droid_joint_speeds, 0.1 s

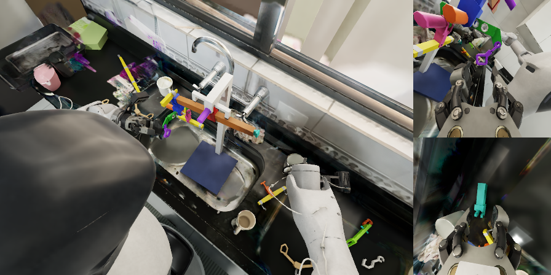R joints 22 -50 -40 -79 102 48 -23, 579 -343 60, 44 -25 -86, -79 -56 -24, 47. L joints 93 -34 -84 -96 -32 -57 -47, 351 220 193, 28 -95 15, -71 -10 70, 41. Camera 149 -174 931, 35 28 -89, 62 -78 0

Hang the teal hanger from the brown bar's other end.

[0.00, 0.00, 0.00, 0.00, 0.00, 0.00, 0.00, 0.60, 0.11, -0.25, -0.34, 0.02, -0.18, 0.09, -0.52, 0.65]
